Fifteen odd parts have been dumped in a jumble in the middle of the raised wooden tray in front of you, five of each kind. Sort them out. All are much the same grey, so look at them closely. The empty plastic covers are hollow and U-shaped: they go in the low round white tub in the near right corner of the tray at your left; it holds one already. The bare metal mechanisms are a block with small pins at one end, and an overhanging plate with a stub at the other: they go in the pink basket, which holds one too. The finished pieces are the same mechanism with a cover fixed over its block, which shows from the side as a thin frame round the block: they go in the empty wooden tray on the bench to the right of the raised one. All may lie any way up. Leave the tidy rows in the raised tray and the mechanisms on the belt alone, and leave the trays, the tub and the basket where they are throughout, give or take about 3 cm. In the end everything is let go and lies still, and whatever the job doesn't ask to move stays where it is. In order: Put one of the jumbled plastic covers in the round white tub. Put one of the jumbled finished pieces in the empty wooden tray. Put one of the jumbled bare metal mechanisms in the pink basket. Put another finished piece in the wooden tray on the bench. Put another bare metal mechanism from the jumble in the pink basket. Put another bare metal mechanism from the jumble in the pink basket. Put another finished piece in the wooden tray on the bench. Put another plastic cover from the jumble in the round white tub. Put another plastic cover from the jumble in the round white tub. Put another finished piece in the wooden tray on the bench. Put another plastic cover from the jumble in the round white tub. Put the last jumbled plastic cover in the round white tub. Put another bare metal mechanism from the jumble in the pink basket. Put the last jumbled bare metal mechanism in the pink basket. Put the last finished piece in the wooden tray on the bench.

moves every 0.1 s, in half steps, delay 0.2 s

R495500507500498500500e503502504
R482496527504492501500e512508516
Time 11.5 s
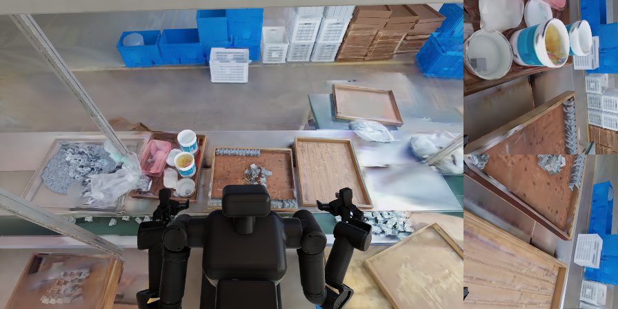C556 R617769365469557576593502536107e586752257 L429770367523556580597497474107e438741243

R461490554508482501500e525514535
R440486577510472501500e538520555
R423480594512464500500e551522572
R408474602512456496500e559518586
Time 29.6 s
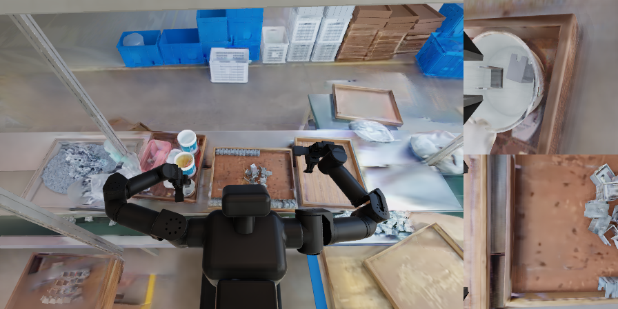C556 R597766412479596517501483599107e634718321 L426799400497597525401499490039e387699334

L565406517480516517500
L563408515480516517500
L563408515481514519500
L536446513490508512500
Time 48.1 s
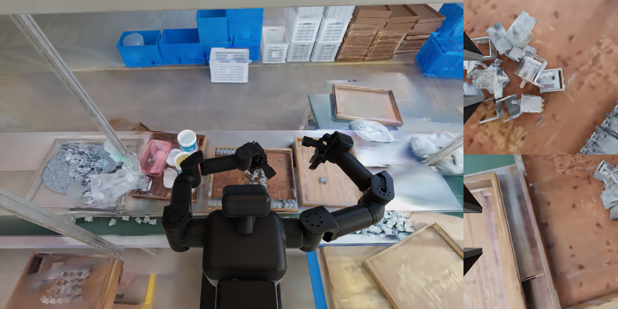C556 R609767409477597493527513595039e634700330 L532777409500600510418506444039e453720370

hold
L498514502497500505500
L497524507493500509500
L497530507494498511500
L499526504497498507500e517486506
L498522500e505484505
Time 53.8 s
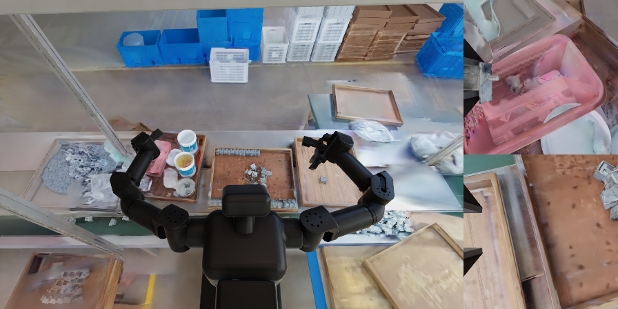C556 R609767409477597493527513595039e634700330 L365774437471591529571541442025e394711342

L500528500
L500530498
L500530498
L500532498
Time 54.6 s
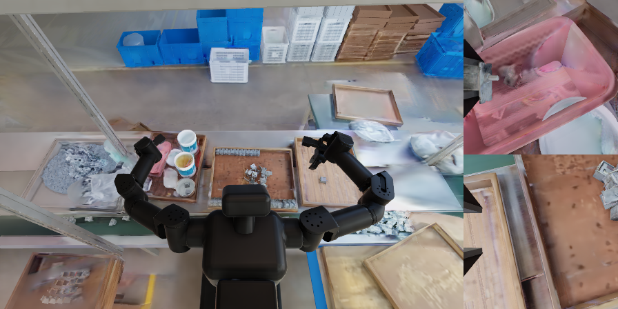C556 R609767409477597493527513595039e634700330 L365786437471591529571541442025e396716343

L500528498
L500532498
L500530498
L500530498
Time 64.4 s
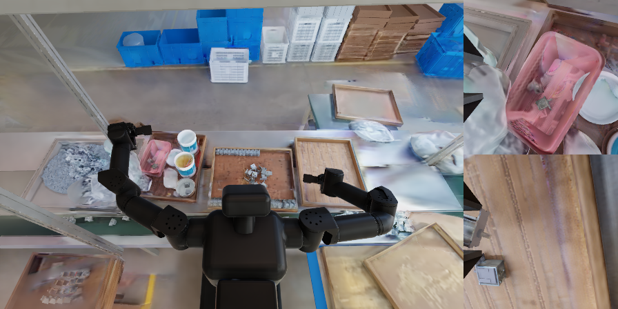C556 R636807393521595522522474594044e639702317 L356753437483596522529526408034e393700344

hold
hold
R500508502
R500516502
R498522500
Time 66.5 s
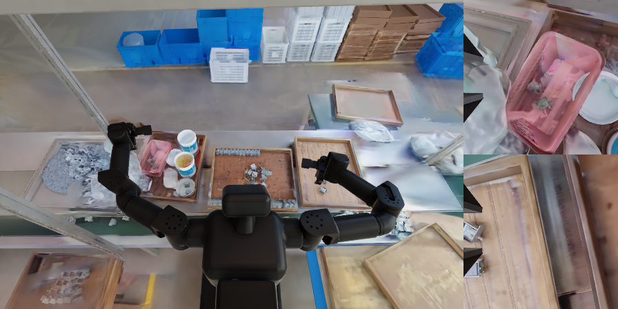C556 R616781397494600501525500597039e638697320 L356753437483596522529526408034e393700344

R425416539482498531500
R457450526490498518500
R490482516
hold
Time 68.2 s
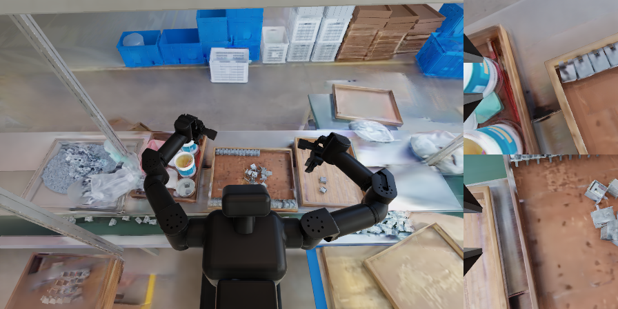C556 R602766404475596489523517596039e635696329 L458768454501598518453516413034e422707367

L726524425494552499500e582516525
L670518417496544501500e569514514
L687512396496550499500e579514513
L700510374495554497500e584514510
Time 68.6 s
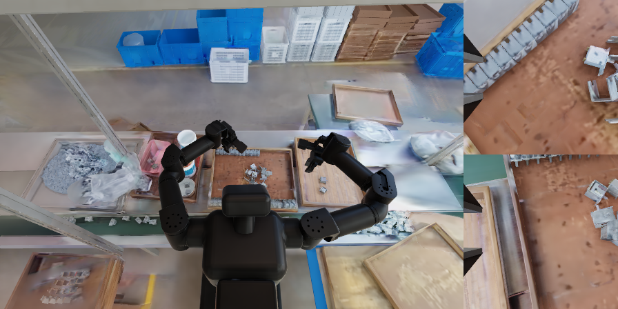C556 R602766404475596489523517596039e635696329 L500772441506599514427514433034e438710371

L606508422498528498500e547508503
L536506469498510500500e518504499
L505504493
hold
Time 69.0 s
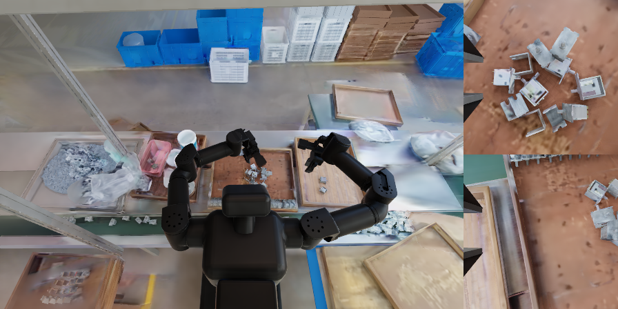C556 R602766404475596489523517596039e635696329 L528773423511599510412514454034e449712373

hold
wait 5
L502512502
L503524504
L503530504
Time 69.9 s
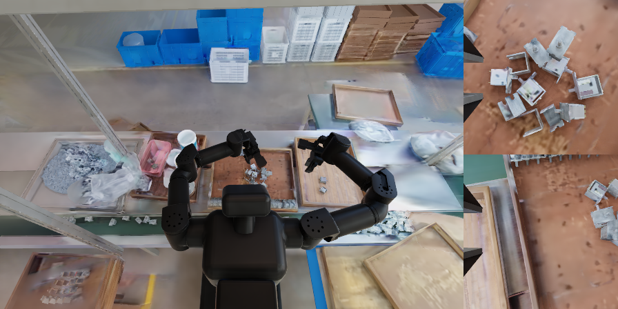C556 R602766404475596489523517596039e635696329 L528773423511599510412514454034e450713373

L501532504
L501526504
L500526502
L503528504
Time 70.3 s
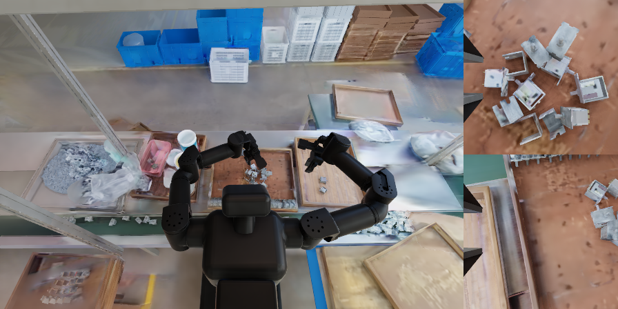C556 R602766404475596489523517596039e635696329 L528779424511599509412514454034e452714372

L503532504
L501532504
L500526502
L500526502
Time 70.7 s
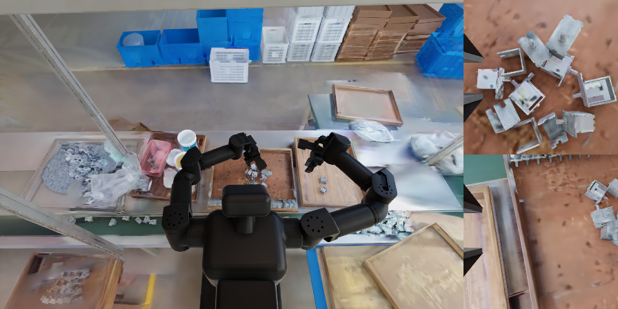C556 R602766404475596489523517596039e635696329 L529785425511599510412514454034e454716372

L503528504
L500520502
L500520500
L500526502
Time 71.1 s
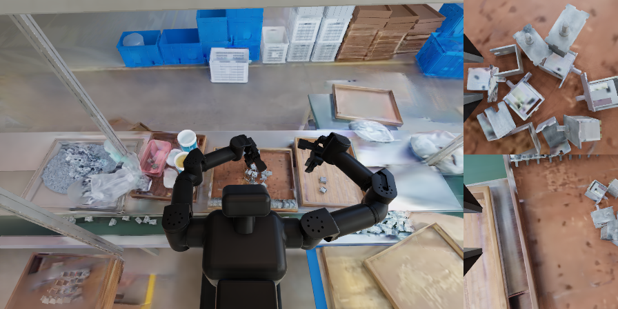C556 R602766404475596489523517596039e635696329 L530789425511599509412514454034e456718371

L500520500
L498508500500500500480
L500504502502500500480
L498504502502500500486
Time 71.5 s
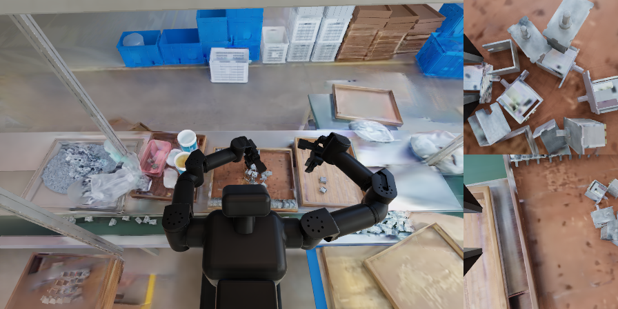C556 R602766404475596489523517596039e635696329 L530792425511599509412514454028e457719371

L498504500500500502488
L496504501500500502488
L496504501500500500488
L496494501
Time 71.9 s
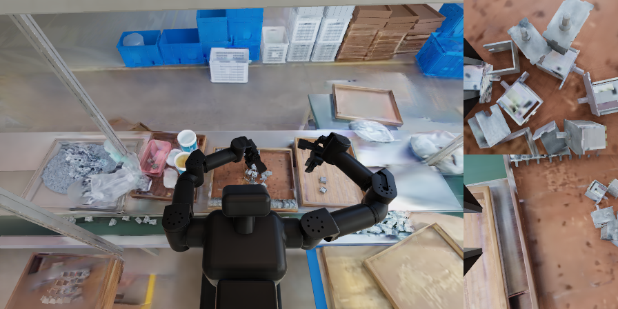C556 R602766404475596489523517596039e635696329 L530792426511599510412514454026e457719371

L496482501
L498464502
L503450504
L483436509504492499490
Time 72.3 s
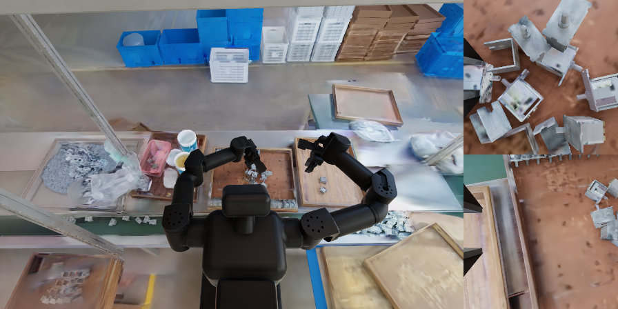C556 R602766404475596489523517596039e635696329 L530790425510599509412514454026e455718371

L465424511506486499490
L445428514506478497490
L433438514508472497490
L425444515508472497490
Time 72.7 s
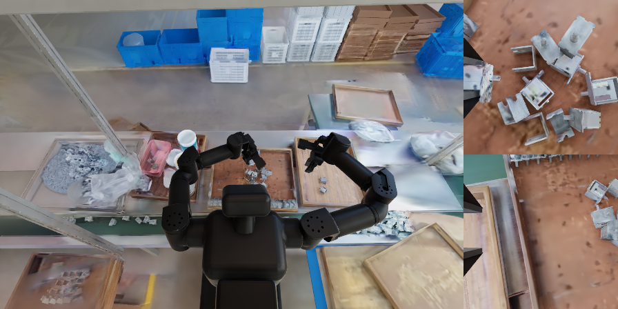C556 R602766404475596489523517596039e635696329 L523777427510599513418515445026e446714372

L427442514508472497490
L457462510506484497490
L490484503
L502496502
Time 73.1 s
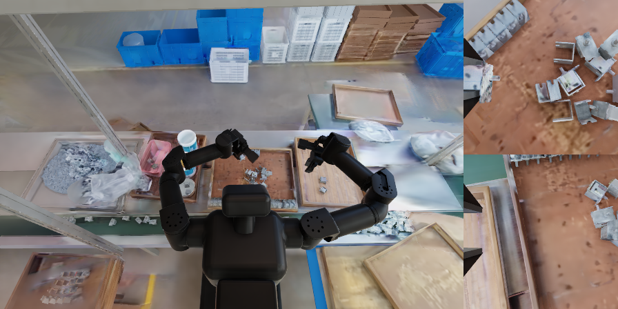C556 R602766404475596489523517596039e635696329 L509768429508598519429519432026e435712370

L500496502
L500496502
L500496502
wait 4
L478500517502490498490e492500497
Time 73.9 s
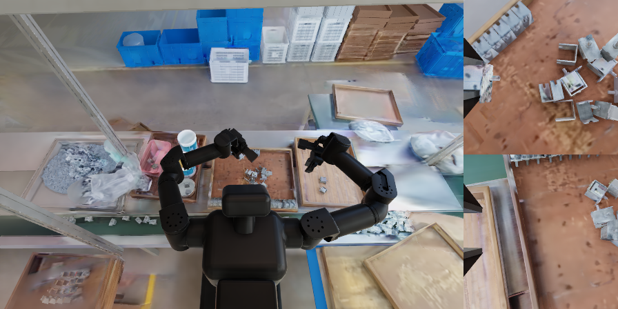C556 R602766404475596489523517596039e635696329 L509767429509598519429519432026e432712370

L418498564505466491490e464500489
L328498614508436483490e430502474
L233496639513412480490e401500458
L151490629519396481490e389496441
L273492565511436490490e434498461
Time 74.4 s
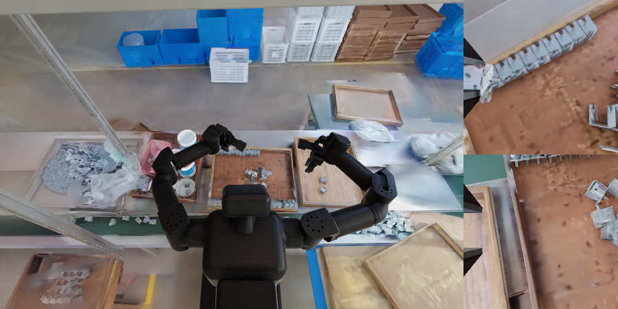C556 R602766404475596489523517596039e635696329 L477765450509595530464532412026e422712365

L248488534513434494490e435496455
L163476514524412497490e420490437
L229482497514432500490e438490448
L285480468512448500490e455490456
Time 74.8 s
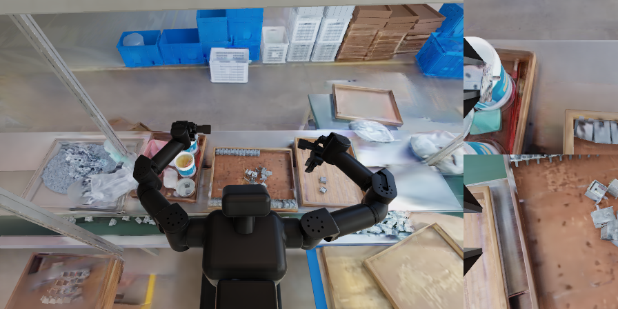C556 R603766404475596489523517596039e635696329 L412761462491589545522546414026e406710355

L273474452514444502490e455490452
L288476444511450505490e459488455
L430494476504482501490e486496484
L495506495
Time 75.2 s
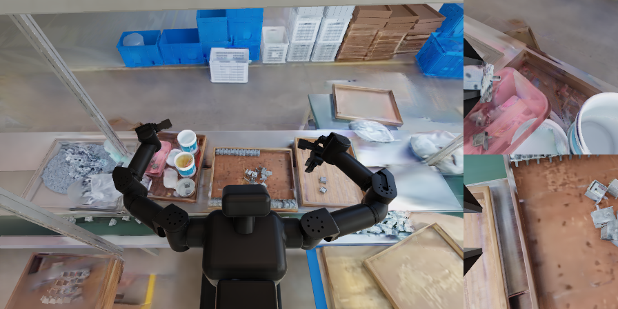C556 R603766404475596489523517596039e635696329 L369755454472584547549554432026e396708346

L504506499
L504506499
L504506499
L504506499
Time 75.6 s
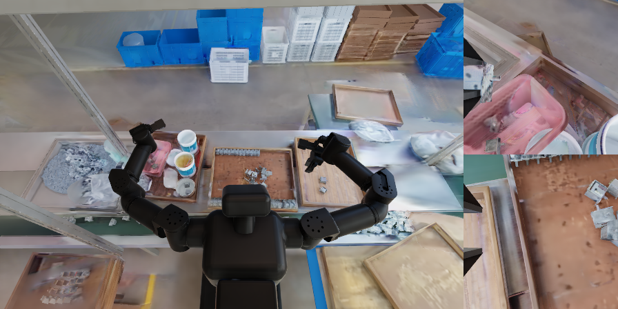C556 R603766404475596489523517596039e635696329 L368755453471584547550555433026e395707345

L502506500
L502504498
hold
hold
hold
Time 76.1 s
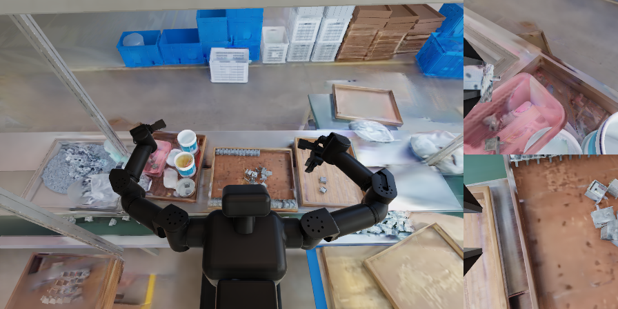C556 R603766404475596489523517596039e635696329 L369756453472584546550554432026e395708345

hold
L498512500
L498524500
L502530500500502498490
L504530501
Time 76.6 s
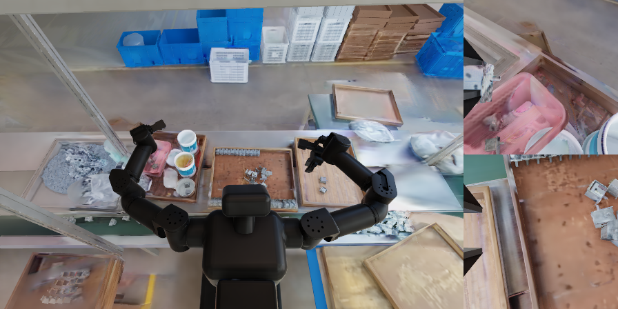C556 R603766404475596489523517596039e635696329 L368758453471584546550554433026e395708344

L500528502
L502530502499500496490
L502528500
L502518500
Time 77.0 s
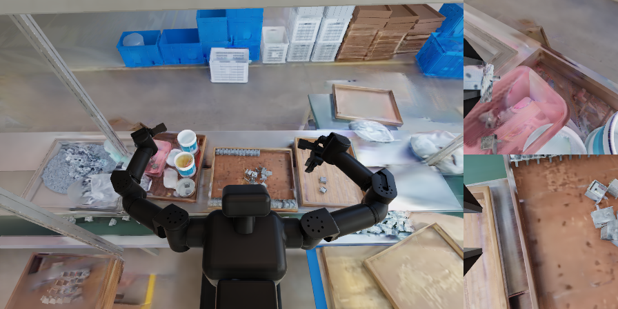C556 R603766404475596489523517596039e635696329 L368764453473584546550553432026e395710344

L504520501
L503524504
L502530502
L502528502500500498490
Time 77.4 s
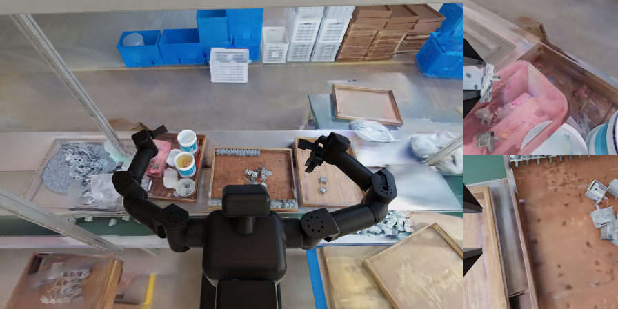C556 R603766404475596489523517596039e635696329 L368769453474585546551553432026e396712345

L504528501
L502528502499500496490
L502530502
L500518500
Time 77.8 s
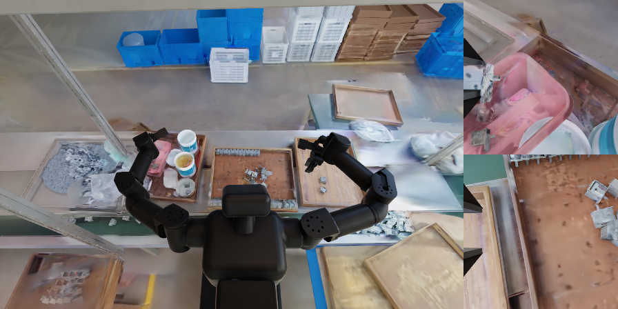C556 R603766404475596489523517596039e635696329 L368775453475585546551552432026e397714345

L502518500
L502524502
L504530501502500498490
L502530502
